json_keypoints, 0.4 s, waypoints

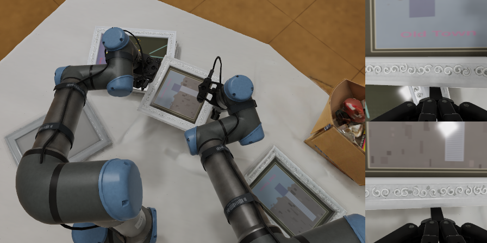R 535 -27 141, 15 15 -98, 98 -12 14, 1. L 571 255 141, 11 -19 -98, -98 13 -13, 1. Camera 125 -14 1148, 30 9 -95, 28 -96 0
{"right": {"points": [516.1, -45.1, 258.2, 524.5, -25.6, 139.6, 544.7, -28.1, 142.5]}, "left": {"points": [558.7, 278.5, 257.6, 561.3, 256.6, 139.2, 581.6, 253.9, 141.9]}}

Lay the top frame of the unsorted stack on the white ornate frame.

{"right": {"points": [501.4, -65.2, 257.9, 510.6, -44.4, 139.6, 530.5, -47.2, 142.4]}, "left": {"points": [547.0, 251.0, 255.7, 550.5, 227.9, 137.6, 570.5, 224.9, 140.5]}}
